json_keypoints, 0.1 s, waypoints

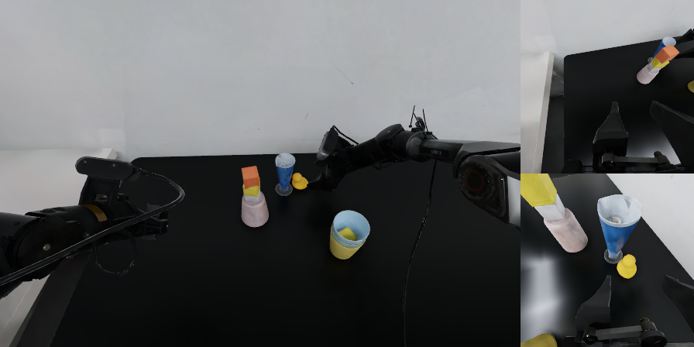R 502 -103 68, 25 62 -74, 93 -38 0, 78. L 280 247 236, 64 -13 -76, -20 -98 0, 55. Camera 20 33 629, 66 2 -75, -1 -100 -4
{"right": {"points": [471.8, -177.3, 157.1, 456.6, -84.7, 67.6, 547.8, -121.7, 68.0]}, "left": {"points": [203.2, 262.4, 326.9, 271.9, 209.8, 235.6, 287.2, 283.3, 235.7]}}

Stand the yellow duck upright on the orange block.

{"right": {"points": [478.5, -156.2, 133.5, 464.0, -63.8, 44.1, 553.9, -100.6, 44.2]}, "left": {"points": [203.9, 262.4, 327.2, 272.9, 210.2, 235.9, 288.0, 283.7, 236.2]}}
